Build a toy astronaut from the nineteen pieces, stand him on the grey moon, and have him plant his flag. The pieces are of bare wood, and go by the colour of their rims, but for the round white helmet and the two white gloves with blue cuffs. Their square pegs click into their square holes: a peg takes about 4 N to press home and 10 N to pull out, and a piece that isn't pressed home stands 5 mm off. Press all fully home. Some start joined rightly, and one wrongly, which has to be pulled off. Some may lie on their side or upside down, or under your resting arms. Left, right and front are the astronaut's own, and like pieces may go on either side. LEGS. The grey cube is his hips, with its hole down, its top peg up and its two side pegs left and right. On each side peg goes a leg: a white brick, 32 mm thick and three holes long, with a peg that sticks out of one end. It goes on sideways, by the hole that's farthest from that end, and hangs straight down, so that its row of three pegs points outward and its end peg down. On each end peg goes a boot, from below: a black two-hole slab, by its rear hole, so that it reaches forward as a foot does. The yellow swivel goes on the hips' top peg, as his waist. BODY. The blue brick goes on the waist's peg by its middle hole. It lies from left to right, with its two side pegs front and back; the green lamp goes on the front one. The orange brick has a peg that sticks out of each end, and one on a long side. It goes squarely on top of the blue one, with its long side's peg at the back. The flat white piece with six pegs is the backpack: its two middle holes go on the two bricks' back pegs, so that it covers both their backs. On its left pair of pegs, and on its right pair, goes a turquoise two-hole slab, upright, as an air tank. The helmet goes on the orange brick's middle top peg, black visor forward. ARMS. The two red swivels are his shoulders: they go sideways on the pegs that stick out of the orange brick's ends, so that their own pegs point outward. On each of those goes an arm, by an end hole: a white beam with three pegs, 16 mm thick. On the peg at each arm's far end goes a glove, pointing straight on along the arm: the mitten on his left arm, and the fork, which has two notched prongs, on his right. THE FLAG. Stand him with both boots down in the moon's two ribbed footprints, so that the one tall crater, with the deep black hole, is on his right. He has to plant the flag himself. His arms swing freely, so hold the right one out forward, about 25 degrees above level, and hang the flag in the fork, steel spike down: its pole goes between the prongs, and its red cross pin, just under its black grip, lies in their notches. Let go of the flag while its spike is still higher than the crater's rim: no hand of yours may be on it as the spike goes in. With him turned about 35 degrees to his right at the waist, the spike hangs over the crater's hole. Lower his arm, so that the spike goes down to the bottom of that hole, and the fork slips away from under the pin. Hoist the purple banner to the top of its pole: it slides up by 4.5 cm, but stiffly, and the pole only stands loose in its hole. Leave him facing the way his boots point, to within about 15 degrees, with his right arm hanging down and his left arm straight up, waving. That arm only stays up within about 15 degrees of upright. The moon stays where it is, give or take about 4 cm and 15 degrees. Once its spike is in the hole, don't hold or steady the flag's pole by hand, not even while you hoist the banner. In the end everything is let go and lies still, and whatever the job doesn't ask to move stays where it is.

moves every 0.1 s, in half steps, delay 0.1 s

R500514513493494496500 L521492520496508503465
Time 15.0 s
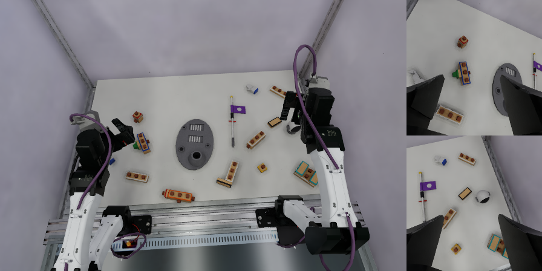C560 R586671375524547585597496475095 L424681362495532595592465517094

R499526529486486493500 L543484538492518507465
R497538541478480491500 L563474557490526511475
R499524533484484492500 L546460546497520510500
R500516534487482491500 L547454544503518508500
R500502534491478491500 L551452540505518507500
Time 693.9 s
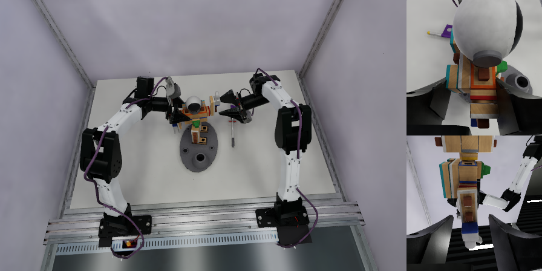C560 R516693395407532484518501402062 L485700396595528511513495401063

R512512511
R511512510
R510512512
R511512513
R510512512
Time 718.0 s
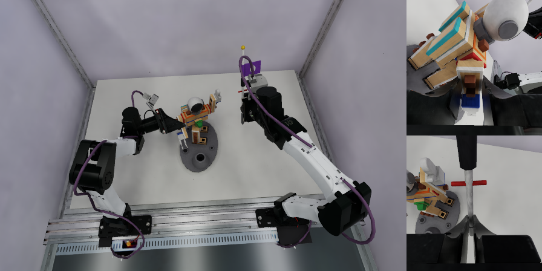C560 R536679384471543586595505530008 L480701383592503539525420446031

R472476458531496518494 L506530489466484496500
R476484459528496519494 L505532491466484496500
R476492459525496522494 L505532491468484497500
R478498455522496523494 L505532491468484497500
R478500451521494524494 L505532491468484497500
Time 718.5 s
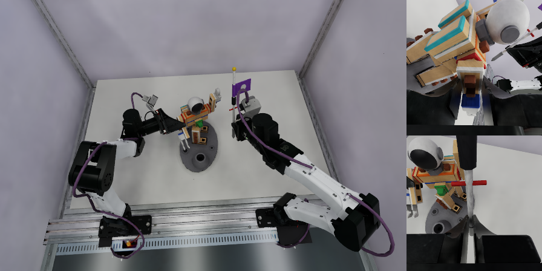C560 R528687372459532585591507542008 L480700382591503542523413456031

R480498451523494525494 L503534490467484494500
R481502450523494525494 L503534490467484494500
R490486472520498522494 L502534492472486497500
R487486473519496521494 L504534493471486499500
R485488472520494522494 L504534493470486498500
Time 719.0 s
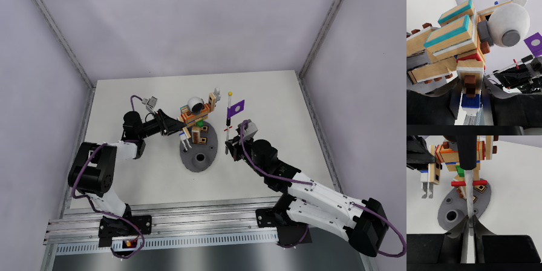C560 R522696359447523582585511552008 L481700381589503545520408466031

R481502459521490520494 L504534493468484497500
R460494459523486512494 L502536492464482495500
R442474472528484508494 L503536490463482494500
R438450488530488507494 L505536491462480491500
R444448500531492505494 L504536493460480491500
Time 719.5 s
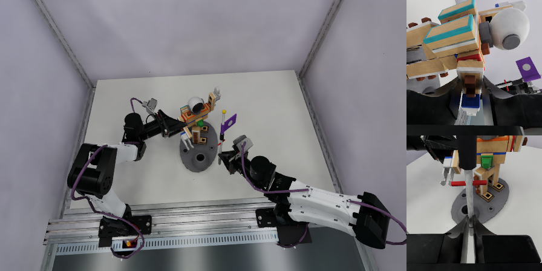C560 R514702349435514574576510565008 L482699380587503548516404477031

R456450507529496506494 L504536493458480490500
R459442510527498509494 L501538494458480490500
R464448526520502508494 L501538494456480489500
R465456542515506506494 L500540496458480490500
R475452543512508506494 L499540497463482494500
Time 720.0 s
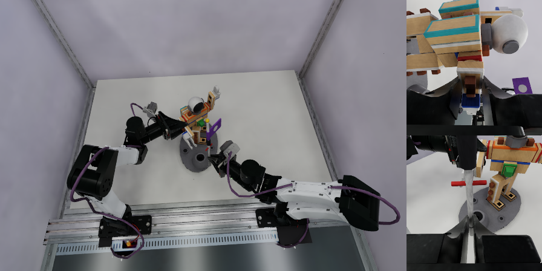C560 R504704348429511570570502571008 L483699379585502553508401492031

R482438536512508511494 L497542496463482494500
R490430528512508515494 L497542496463480494500
R493432526512506515494 L498544495460480491500
R494438524511506513494 L498544495458478490500
R495440522510506512494 L497546496456480489500
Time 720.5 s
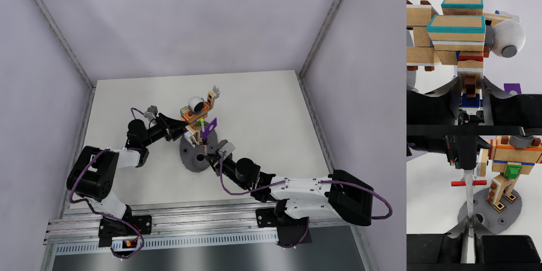C560 R502704349430511570571500571008 L484698379582502557500400504031

R496448521509506509494 L497546496456480489500
R498466512505504507494 L496546498456480489500
R503486506 L496548498456478489500
R505498503 L495550497456478489500
R504500500 L495550497456478489500
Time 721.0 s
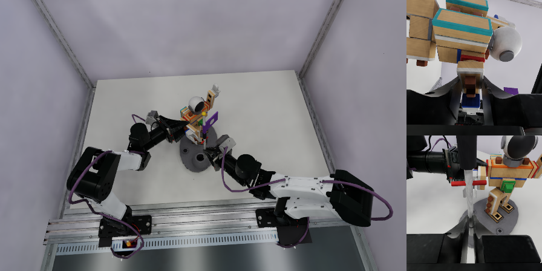C560 R501697352430505572572501570008 L485697378579501562488402518031

L495552497456480489500
R503504499 L495552497458480490500
R503506499 L495544497464482491500
R501506498 L496538495471484492500
R501506498 L493538496477488497500
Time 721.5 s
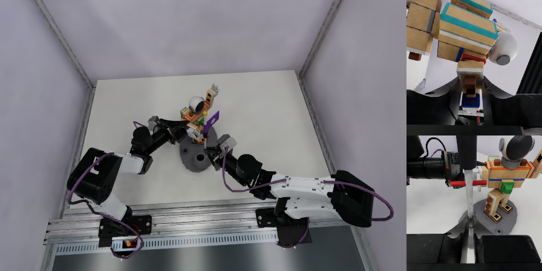C560 R501696352431504572572501569008 L486696378574501567475407528031

R501506498 L493532496482490500500
R501508498 L493528496487492503500
R501508498 L493522496490492502500
R501508498 L496516495494494503500
R501508498 L496510495496494503500
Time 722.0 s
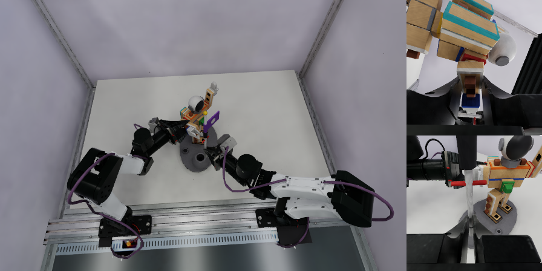C560 R501696352431504572572501569008 L486696378573500568471409531031

R500506500 L497508494
R500506500 L497508494
R500504500 L497510494
L497510494
L497510494
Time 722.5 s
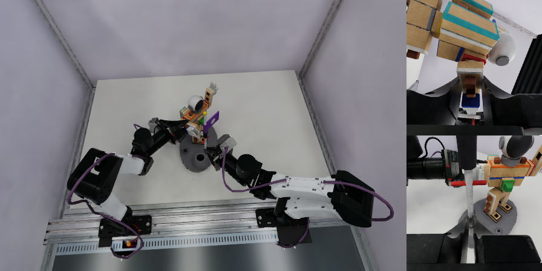C560 R501697352431504572572501569008 L486695379572500569471410531031

L497510494
L497510494
L497510494
L496508498
L497506501
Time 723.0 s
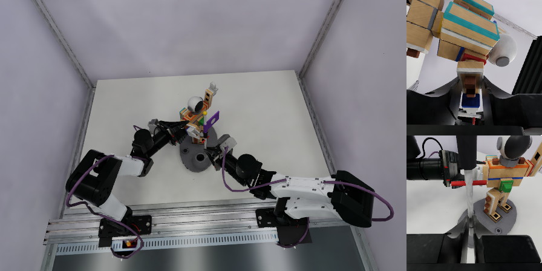C560 R501697352431504573573501569008 L486696378571501570471410532031

L497504501
L497504501
L499504502
L499504502
L499504502
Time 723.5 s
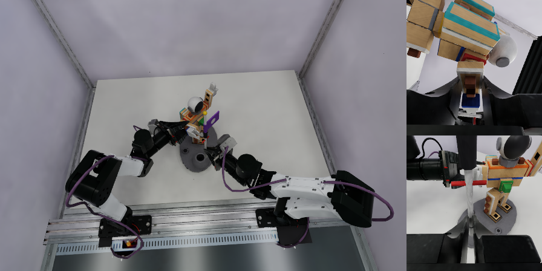C560 R502697353431504573573501569008 L486696378571502570471410531031

hold
L499504502
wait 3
R499502511502500496494
R499502524502498492494
R495496522503498495494
R489486512504496497494
R476476508505494503494
R469474513505494503494
R470478514505496503494
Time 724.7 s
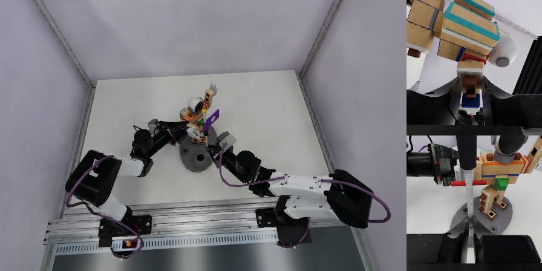C560 R502700356433508573573498568008 L486696378571502570471409531031

R472474515506496505494
R474464516507498508494
R475458518508498511494
R472458519508498511494
R475464518508498511494
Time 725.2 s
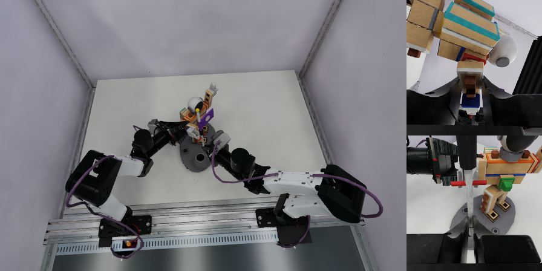C560 R499701358432511572573497569008 L485696378571502570471409531031

R474468520507500508494
R479468519505500507494 L502504496
R481468515506500505494 L504504493
R487470511506500505494 L506504492498506499500
R488474510506500505494 L506504492498506499500
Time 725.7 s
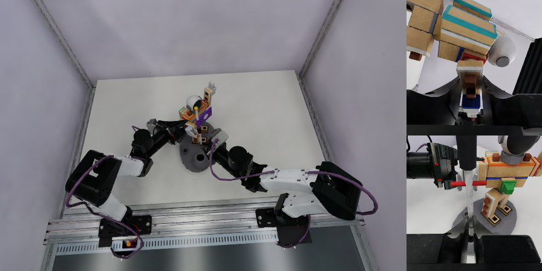C560 R497701359432510572573498569008 L484696379569501572470409530031

R488474510506500505494 L506504492
R488474510506500505494 L506504492
R489476508504500505494 L506504492
R493480505504500505494 L506504492
R497488501 L505504494
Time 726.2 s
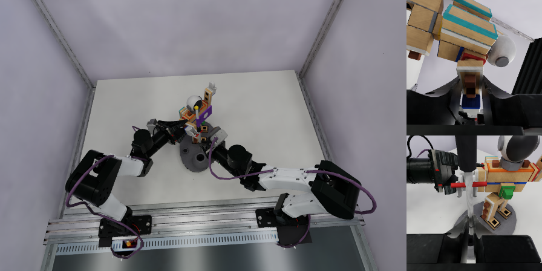C560 R496698360431508572572498569008 L485696379570501572470410531031

R500496500 L502504496
R502496501
hold
hold
hold
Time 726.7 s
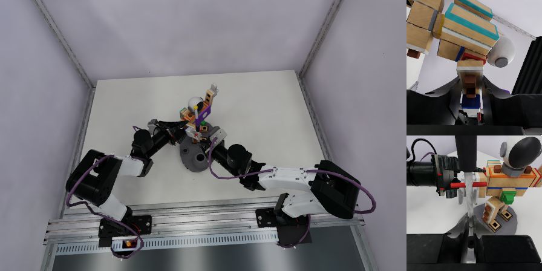C560 R495698360431507572572497570008 L485696378571501571470410531031

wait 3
R497498501495508497494
R494494503492514494494
R493498505492514494494
R497510505493510496494
R503538499492506494494
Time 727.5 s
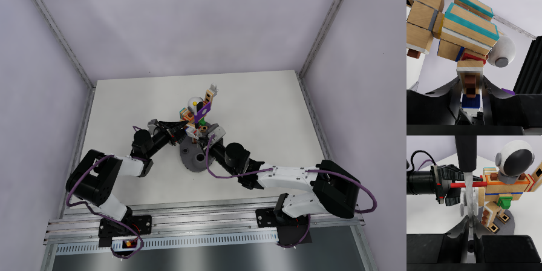C560 R494694362434505575575498566008 L485696378571501571471410531031

R505550498491504491494
R506546497492502494494
R507546495492502494494
R508548493492502494494
R509552491492500494494
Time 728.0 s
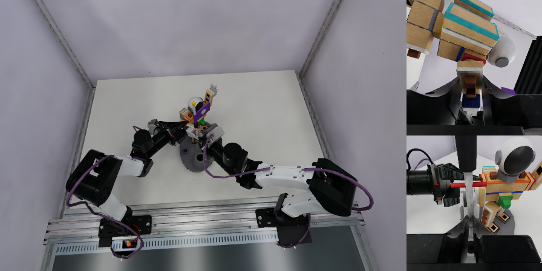C560 R494695362435506576576498565008 L485696378571501570471409531031

R511556492491500491494
R512560490491500491494
R510556489491500491494
R508552488491500491494
R510546489491500491494
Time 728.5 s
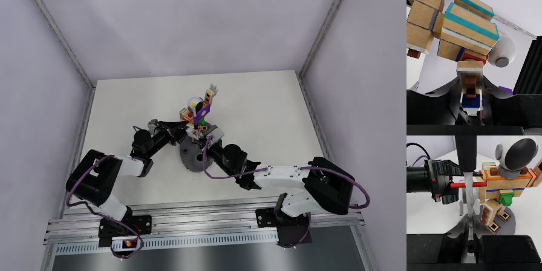C560 R494698363436507576576497565008 L485696378571501570471409531031

R510542489491500491494
R510542489491500491494
R510542489491500491494
R509538491493500492494
R506530492494500495494
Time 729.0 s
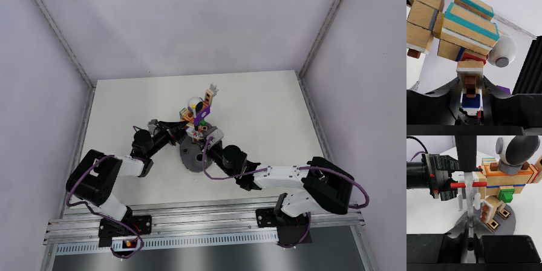C560 R495700362436509576576497565008 L485696378571501570471409531031

R503520495496500495494
R499510497
R499506497
R499506497
R499506497
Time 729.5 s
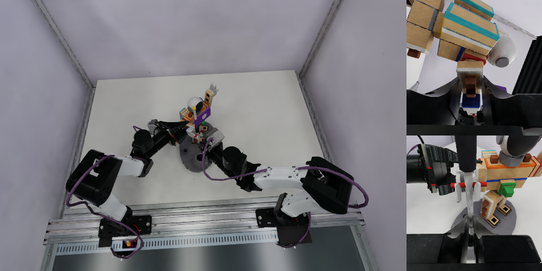C560 R495702362436510576577498564008 L485696378571501570471410531031

R498506499
R498506499
R500506500
R498506499
R498506499
R500506500
R500506500
R500504500
R500504500
R500504500
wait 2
R500502500501500498534
R500502500500500500534
R509500491500500500529
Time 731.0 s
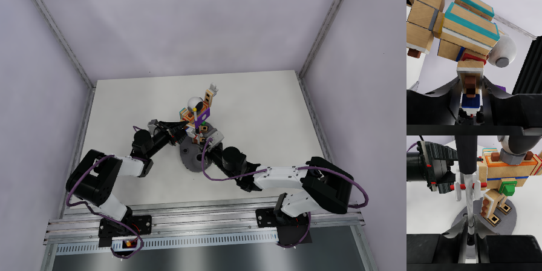C560 R495704361436513576576497564025 L485696378571501570471410531031

R515482483503502506500
R522472475506502510500
R527466469508502511500
R526462471508502511500
R525464474507504513500
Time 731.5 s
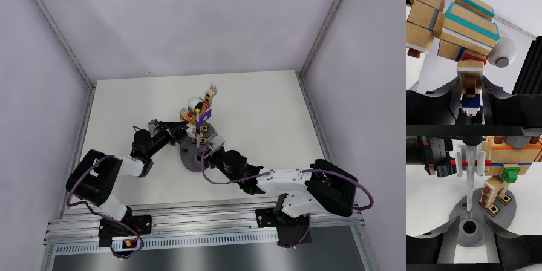C560 R499707357437518575576494565041 L485696378571501570471410531031

R522468480506504510500
R515474488506504510500
R513474489506504510500
R513472489505502512500
R513468484507500513500
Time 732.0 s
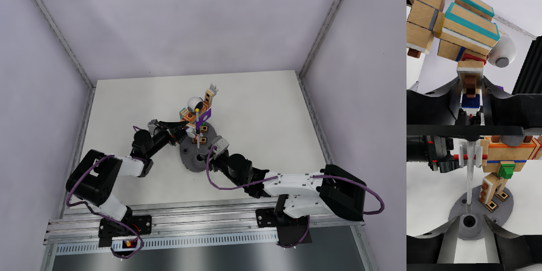C560 R501706354437518576576494565041 L485696378571501570471410531031

R513462484508500515500
R509464487508502515500
R505470491506502514500
R504474497505502512500
R503476499505502512500
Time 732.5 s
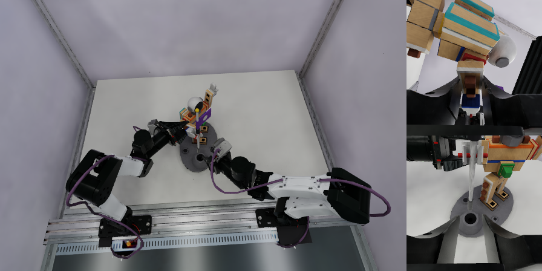C560 R503705352436516575576494565041 L485696378571501570471410531031

R503474499505502512500
R503474499505502512500
R503472499504502513500
R500476500505502512500
R497482501504500509500
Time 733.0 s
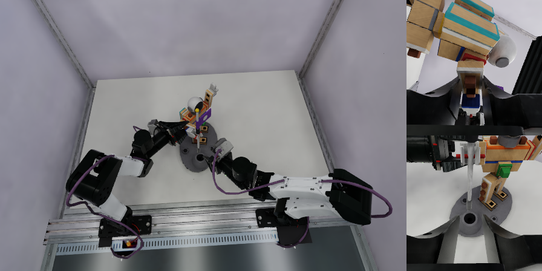C560 R504704352437514576576495565041 L485696378571501570471410531031

R496490500502500505500
R497496501
hold
hold
hold
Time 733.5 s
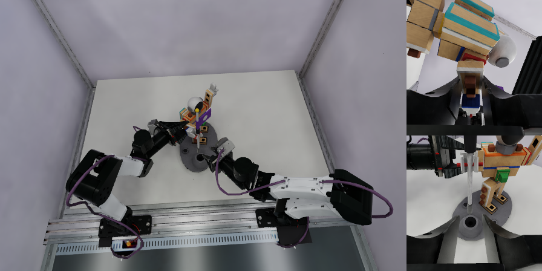C560 R503702352436511576576496564041 L485696378571501570471410531031

L503524499502500514500
L503550499503502529500
L502558496508502536500
L502566496508502540500
L504566497507502542500
L504564497507502542500
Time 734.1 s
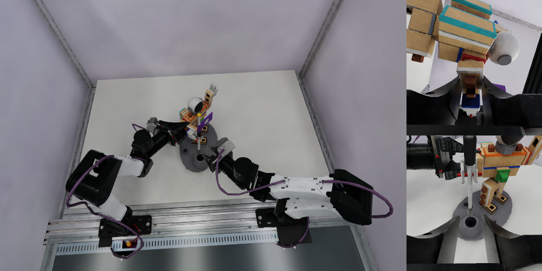C560 R503702352436511576577497564041 L485697377571501570480404521031

L502564496507502542500
L502564496507502542500
L501564498507502542500
L501564498507500542500
L501564498507500544500
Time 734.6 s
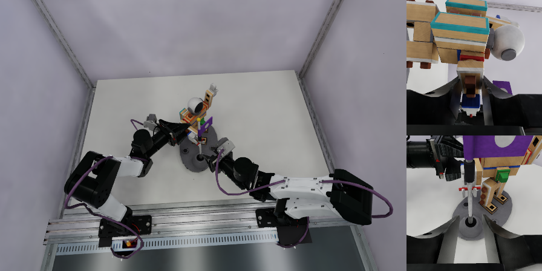C560 R503702352436511576576497564041 L486698377571501570496400505031

L501564498507500544500
L501564498507500544500
L501566498507500542500
L499566497507500542500
L499566497509500543500
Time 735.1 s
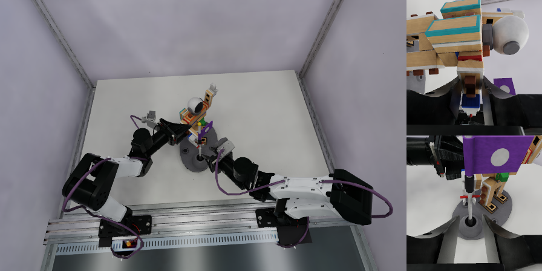C560 R503702352436511576576496564041 L486699377571502571513401490031

L498566499509498543500
L498566499507498544500
L496566498508498545500
L496568498508498545500
L496568500511500548500
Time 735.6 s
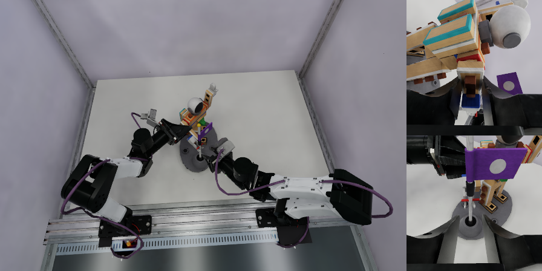C560 R503702352436512576576496564041 L485700377570502571529408474031

L496568500513500549500
L494568499514500552500
L494568499515498553500
L491568500515498553500
L490568502517498554500
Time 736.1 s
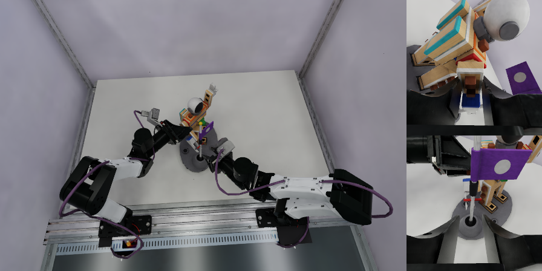C560 R503702352436512576576496564041 L485701378570502572546422458031

L488568501517500554500
L488568501515500553500
L488568501515498553500
L487566503516498551500
L486566502518498552500
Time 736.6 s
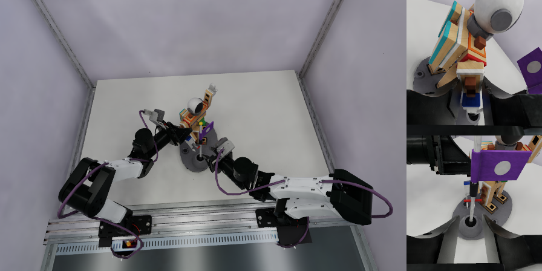C560 R503702352436511576576496564041 L485703378570502571560444443031

L485566503518496552500
L485564503518496552500
L483564502518496552500
L483562502518496552500
L483562502518496552500
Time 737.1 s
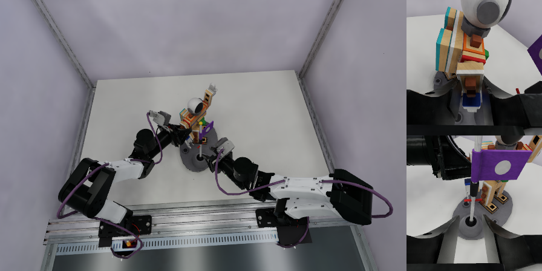C560 R503702352436511576576496564041 L484703379570502572569471434031

L484556501516496547500
L487550500516496542500
L490524502515496528500
L495500506515496515500
L495500504509496509500
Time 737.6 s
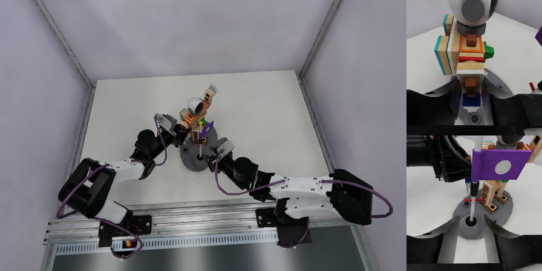C560 R503702352436511576576496564041 L483704381569502572572495431031

L495500504506496505500
L496502503503496504500
L496502503
L496504503
L496502503
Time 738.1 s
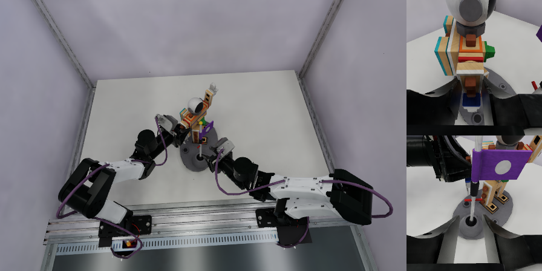C560 R503702352436511576576496564041 L483704381569502572572498431031

L496502503
L496502503
L496502503
L496502503
L496502503
L496502503
L496502503
R520506479492498503538 L496502503
R541512456482496504538 L496502503
R541512456482496504527 L496502503
R549510444479490514500 L496502503
R551526441476486517500 L496502503
